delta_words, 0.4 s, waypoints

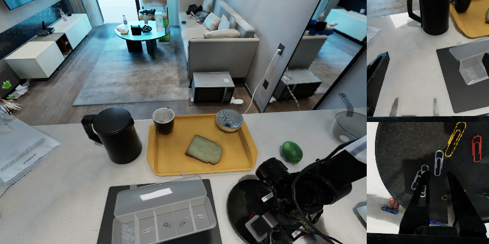R 255 539 106, 3 100 -2, -44 3 90, 16. L -285 288 -23, 7 26 96, 99 8 -9, 101. Camera 573, 0 74 68, 100 0 0

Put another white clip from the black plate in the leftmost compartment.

R left 10 up 6 near 6 tipnear 1 cw 3 tipleft 1 L down 3 tipaway 0
